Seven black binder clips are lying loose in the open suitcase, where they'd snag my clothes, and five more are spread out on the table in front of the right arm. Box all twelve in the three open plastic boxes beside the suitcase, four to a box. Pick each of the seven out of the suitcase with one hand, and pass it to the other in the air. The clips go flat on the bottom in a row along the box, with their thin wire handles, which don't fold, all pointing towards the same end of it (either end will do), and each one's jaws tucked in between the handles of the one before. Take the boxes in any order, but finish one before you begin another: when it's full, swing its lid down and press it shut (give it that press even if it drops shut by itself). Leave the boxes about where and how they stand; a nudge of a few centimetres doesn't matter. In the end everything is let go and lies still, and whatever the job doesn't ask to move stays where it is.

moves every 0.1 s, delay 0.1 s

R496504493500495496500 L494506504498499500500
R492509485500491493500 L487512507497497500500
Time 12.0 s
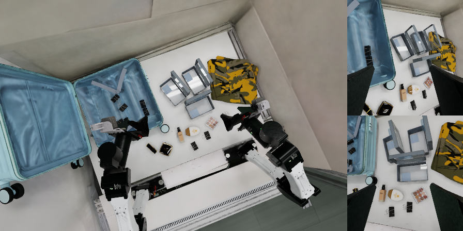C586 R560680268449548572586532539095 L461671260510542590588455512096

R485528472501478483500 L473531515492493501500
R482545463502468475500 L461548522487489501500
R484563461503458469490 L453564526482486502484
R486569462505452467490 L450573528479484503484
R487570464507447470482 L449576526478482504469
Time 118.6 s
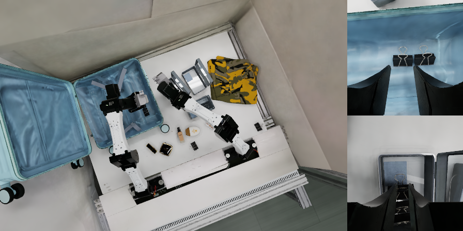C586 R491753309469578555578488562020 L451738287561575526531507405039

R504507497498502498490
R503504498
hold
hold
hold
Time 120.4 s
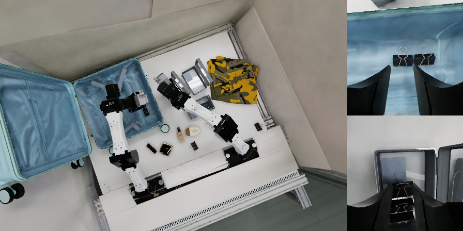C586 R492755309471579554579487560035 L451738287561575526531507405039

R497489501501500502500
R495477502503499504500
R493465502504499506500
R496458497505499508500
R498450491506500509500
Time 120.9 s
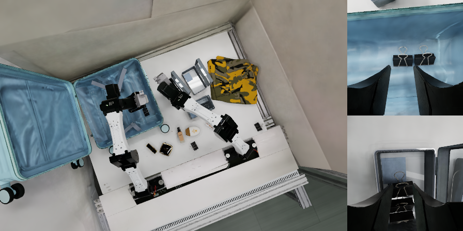C586 R492754309471579554579488560035 L451738287561575526531507405039

R503449478506499509500
R507453467506498509500
R511462453504491507500
R513470445503485506500
R517475436502475505512
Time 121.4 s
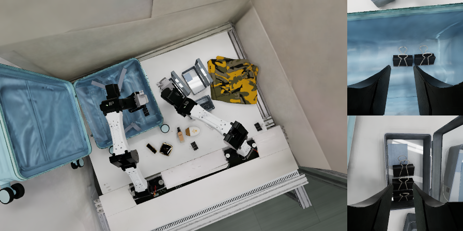C586 R498743296466577554576488564035 L451738287561575526531507405039

R517476429502465505512
R517477421502455505517
R516477416502448505509
R516481412501444504514
R518487409501441503508
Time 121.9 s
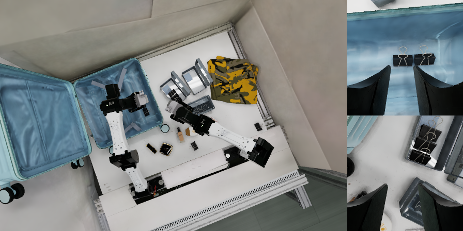C586 R510738268447578533540488591056 L451738287561575526531507405039

R521493406500440502510
R526500403499440501505
R531507401498444499500
R534512401497448499500
R532519413497460498500
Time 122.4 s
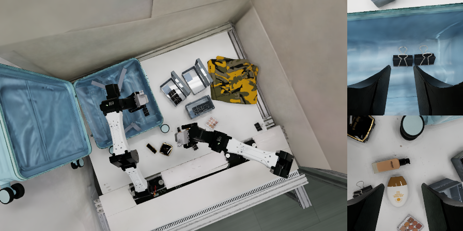C586 R519736236437577495477487596066 L451738287561575526531507405039

R529522427496470498500
R520519454497482498500
R512514473497490499500
R505507487497495501500
R503504491497496502500
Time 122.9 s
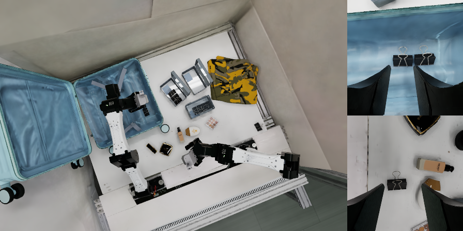C586 R526741220443579480455489589066 L451738287561575526531507405039

R503503493497497502500
R502501493497497502500
R502501493497497502500
R502501493497497502500
R501501493498497502500
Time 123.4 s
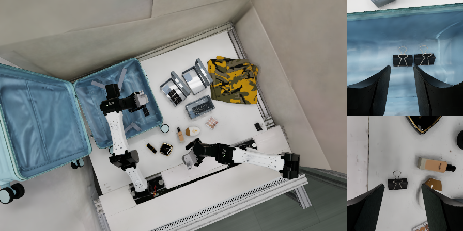C586 R527742219443579479454490588066 L451738287561575526531507405039

R500500495498497502500
R499499497
R499500498
hold
hold
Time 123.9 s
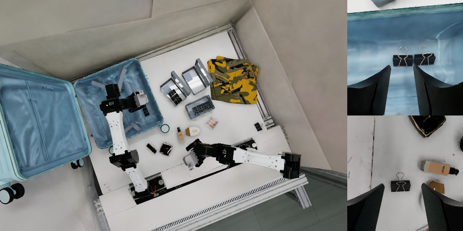C586 R527742218442578476452491587066 L451738287561575526531507405039

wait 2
R501505501
R502510501
R503520502500501500500
R503527502
R501530503
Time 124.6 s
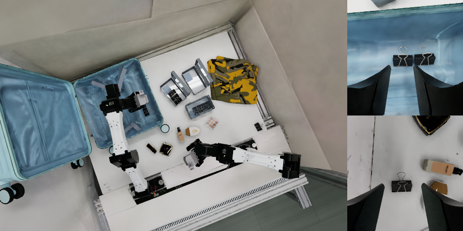C586 R528747218442578476452491587066 L451738287561575526531507405039

R497528504
R494523505
R494521505
R494514505
R495508504
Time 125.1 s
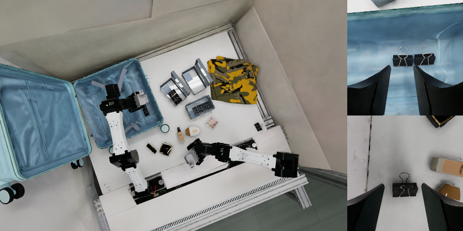C586 R529756218442578476451491587066 L451738287561575526531507405039

R496504504
R498504504
R500505504
R500506504
R501506503
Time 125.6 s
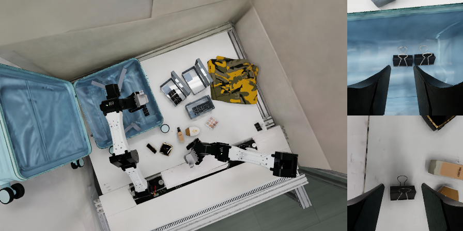C586 R528756218440577476452490587066 L451738287561575526531507405039

R501504501
hold
hold
hold
R500500500499501500460
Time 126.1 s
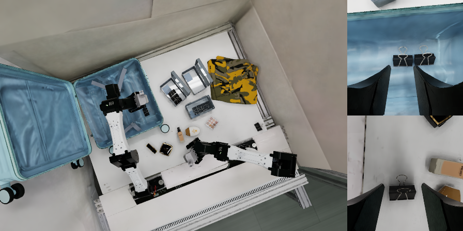C586 R528757219441577476452491587066 L451738287561575526531507405039

R500500500499501500460
R500500500499501500460
R500500500500500500480
R500500500500500500484
R500500500500500500489
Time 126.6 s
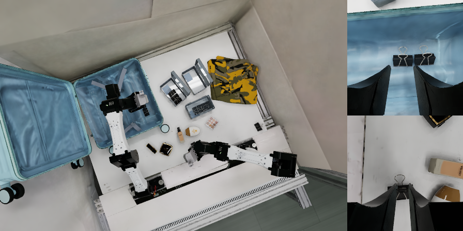C586 R528757219441577476452491587020 L451738287561575526531507405039

R500499500500500500489
R501498500500500500489
R500489501
R499480501
R491466514500504499490
R481452527501508500490
R467446550503519503490
R463453564504527503490
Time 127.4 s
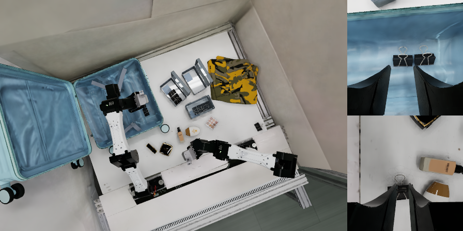C586 R522746225438576481459489591020 L451738287561575526531507405039

R467469575504537502490
R469477582505544502490
R468477587506550507490
R462472593508553513490
R458469598510555519490
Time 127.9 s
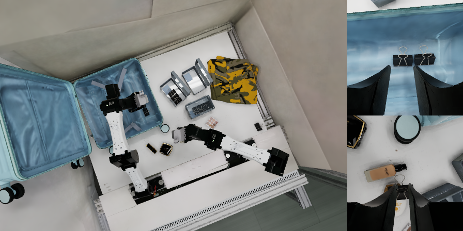C586 R511740252436575514505486599020 L451738287561575526531507405039

R458467601511556522490
R458466602512555525490
R459465603513553527490
R461467603513545527490
R463469603513538525490
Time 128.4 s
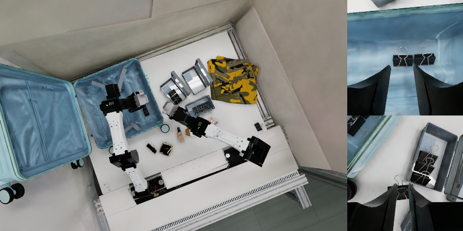C586 R495739284443560556560484578020 L451738287561575526531507405039

R468475595511526521490
R471479587510517516490
R480482562508510512490
R484483543507506509490
R489481521506503507490
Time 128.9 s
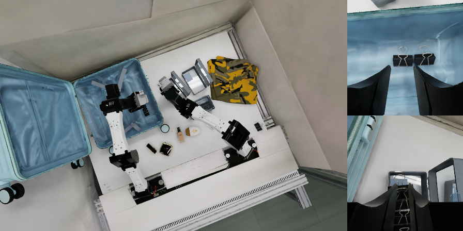C586 R487741313450549572578489562020 L451738287561575526531507405039

R488477511505502506490
R490476508505501506490
R491476508505502506490
R492480507505502505490
R493480507505502505490
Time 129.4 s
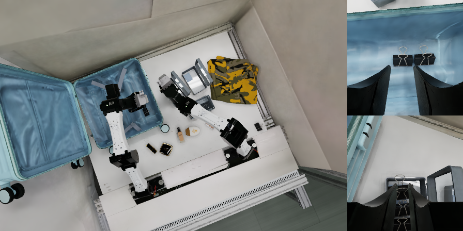C586 R486740314449548572578490562020 L451738287561575526531507405039

R493481507504502504490
R496486505503502503490
R499493503
hold
R502504498
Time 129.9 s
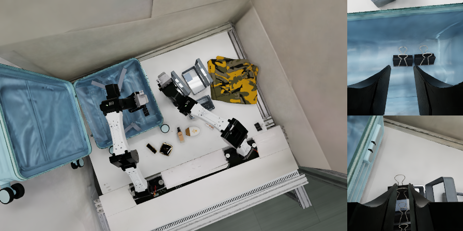C586 R484734317448542574579491561020 L451738287561575526531507405039

R501505498
R501505498
R501505498
R500504498
R501504498
R500504498
R501504498
R501504498
R503506499500501499490
R504509500500503499490
R507516499501504501490
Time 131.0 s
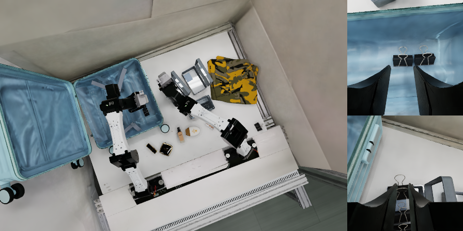C586 R484735317449542575580490560020 L451738287561575526531507405039

R510522498503506502490
R510525495504504503490
R508520494505503504490
R504509493505501505490
R502502493505501506490
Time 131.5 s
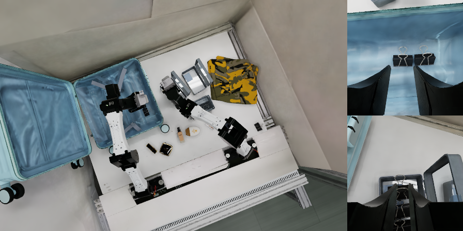C586 R489746315453543577582489556020 L451738287561575526531507405039

R501497494504501505490
R502493494504501505490
R500489496503500504490
R500487497503500504490
R498484498503500504490
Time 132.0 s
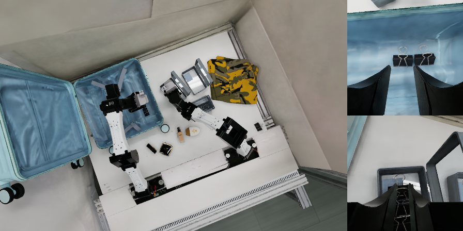C586 R490750313453542578583489556020 L451738287561575526531507405039

R498483499503500504490
R498484498503500503490
R498484498503500503490
R499484498503500503490
R499484499502500503490
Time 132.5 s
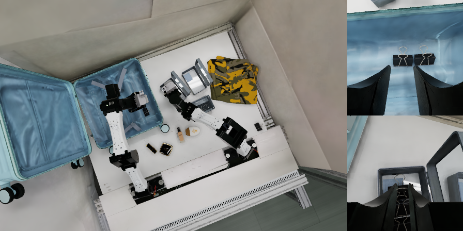C586 R490750312453541578583490555020 L451738287561575526531507405039

R500484501502500503490
R499485502502500503490
R500491502
hold
R501505501
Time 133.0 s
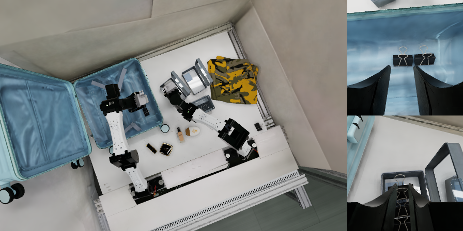C586 R489745313451536579583491555020 L451738287561575526531507405039

R502506500
R501506500
R501506500
R501505500
R501505500
R500505499
R500505499
R500505499
R501505500
R501506499
R501507498
R502509497498500499490
R502511497
R502513498497501499490
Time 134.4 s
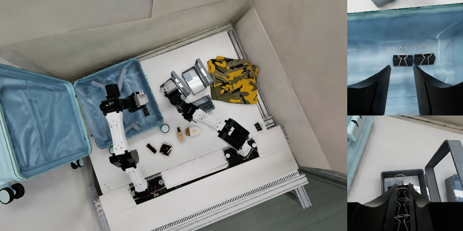C586 R490746312451538579583491555020 L451738287561575526531507405039

R501515499497501499490
R500516500497501499490
R500518500496501498490
R500518500496501498490
R499517500495501497490
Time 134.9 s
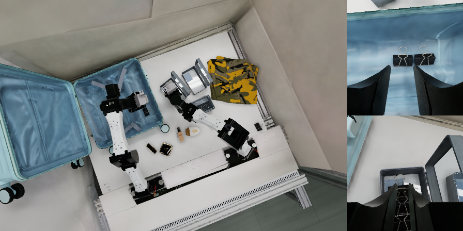C586 R491748312452539578583491555020 L451738287561575526531507405039

R498515502493500495490
R496513503491500494490
R494512505489500492490
R494512504487500491490
R497515504485500489490
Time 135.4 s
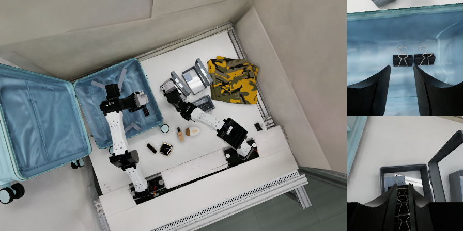C586 R489750312454547575582490556020 L451738287561575526531507405039

R500518504484500488490
R503520504483501487490
R505522504482501486490
R505521504482501486490
R505519503482501487490
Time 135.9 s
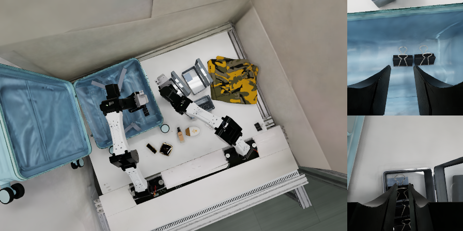C586 R486751314461563567581489558020 L451738287561575526531507405039

R507518502485501488490
R509516500487501490490
R510516498490501492490
R509513499492501495490
R508510500494501497490
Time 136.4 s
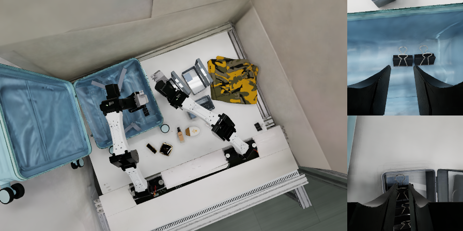C586 R486753314467573560580488559020 L451738287561575526531507405039

R505508502496501498490
R504506504497502499490
R503505505
R503505505
R503504503
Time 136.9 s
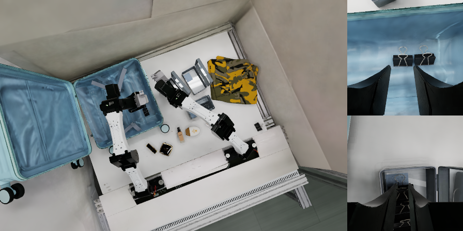C586 R487754314469575558580488559019 L451738287561575526531507405039

R501502501
hold
R499500499
R498500499
R498500499
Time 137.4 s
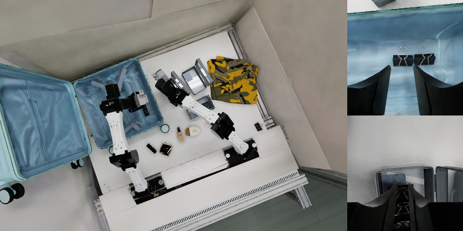C586 R488755315469576557581489558019 L451738287561575526531507405039

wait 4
R499500499500499500517
R499500499500499500517
R499500500500499500515
R500500501
R499495501501499501500
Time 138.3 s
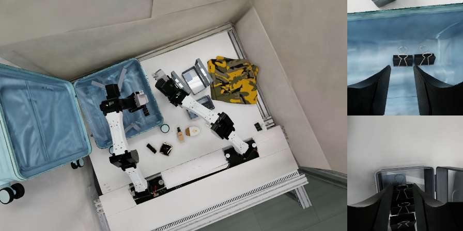C586 R488755315469576557581489558035 L451738287561575526531507405039

R498490501502499502500
R496477501504499504500
R493465502505499506500
R490450504508499510500
R488435506510499513500
R490417510511499516491
R493402512512498519491
R509395512508497518476 L501505501
R524394511503495516483 L502510502
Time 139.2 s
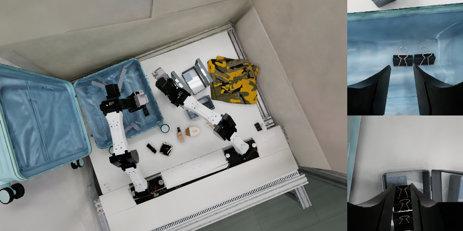C586 R485742315461570560580494559022 L451738287561575526531507405039

R553410512497496509478 L505521504500499501500
R576430510491497501490 L506529506
R582464505488497494495 L506529509502499502500
R578490499486496490500 L507524513504499503500
R554514495489495491500 L507518514505500503500
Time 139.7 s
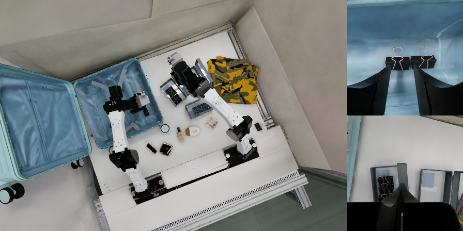C586 R507721323459573555582503558000 L452748287562575524532504405039

R536528492492494493500 L506515512504500503500
R517532487496495496500 L504509510504499503500
R503525487500495500500 L503506507503499503500
R486504487504497504500 L502504504501499503500
R473486484507497506500 L502499504502500503500
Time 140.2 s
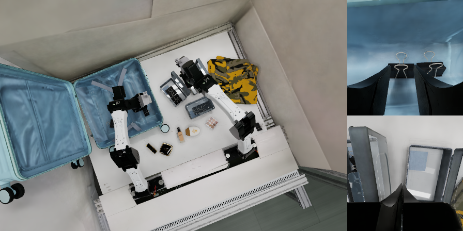C586 R517741319467584542580502559000 L453753289561575525532506405039

R463474479508498507500 L503497504502500502500
R458475472507498506500 L503497504
R462482471506500505500 L503497503
R466488474505502504500 L502498501
R470498479505504504500
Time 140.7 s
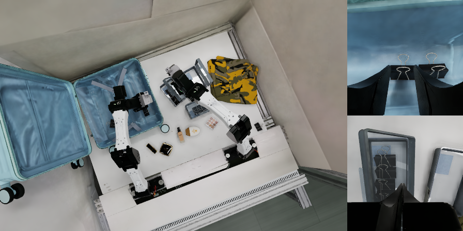C586 R502740308461582543576503564000 L454752290560575527532508405039

R473508482504504503500 L499501499
R479519487504504502500 L499502499
R485530490502504501500 L499502499
R493536494501504499500 L499502499
R498534498501504499500 L499502499
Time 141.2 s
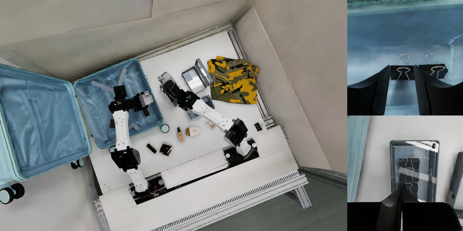C586 R493744302459579545577504564000 L454752290560576527532508406039

R500525501502503499500
R500517502502502500500
R503517499
R505518498
R506518497499502497500
